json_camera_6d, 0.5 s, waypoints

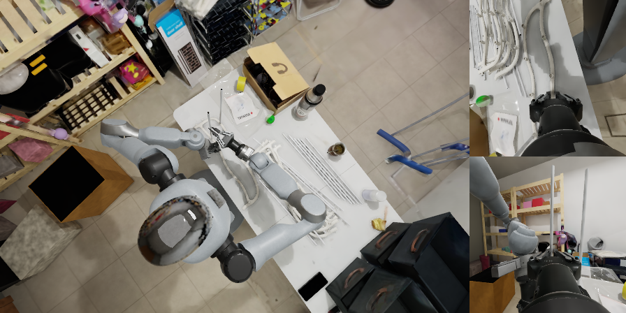R -120 -139 1164, -81 -59 3, 59 -80 13, 9. L -91 -34 1400, 36 15 92, -86 42 28, 14. Camera 1401, 0 -13 -99
{"right": {"position": [-0.120, -0.139, 1.164], "rotation": [0.058, -0.125, -0.990, 0.585, -0.800, 0.135], "gripper": 0.009}, "left": {"position": [-0.091, -0.034, 1.400], "rotation": [0.346, 0.896, -0.280, -0.865, 0.420, 0.276], "gripper": 0.014}}

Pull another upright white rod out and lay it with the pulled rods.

{"right": {"position": [-0.117, -0.146, 1.106], "rotation": [0.060, -0.128, -0.990, 0.585, -0.799, 0.138], "gripper": 0.000}, "left": {"position": [-0.097, -0.032, 1.405], "rotation": [0.352, 0.893, -0.279, -0.868, 0.423, 0.259], "gripper": 0.000}}
